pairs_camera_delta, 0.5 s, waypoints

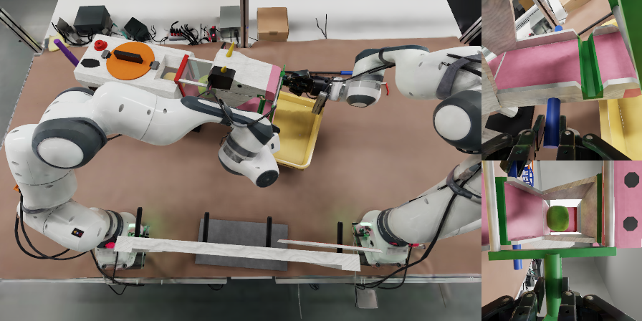R 166 -315 936, -97 -22 9, -1 -34 -94, 20. L 11 -142 960, -18 -54 82, 84 35 41, 18. Camera 1040, -2 -35 -94

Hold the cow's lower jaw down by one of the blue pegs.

R: position x=-33 y=-13 z=+17 rotation rx=-0.5 ry=-0.3 rz=-0.4 grip=-20 | L: position x=-9 y=+8 z=+28 rotation rx=-2.6 ry=-1.7 rz=+0.4 grip=-18
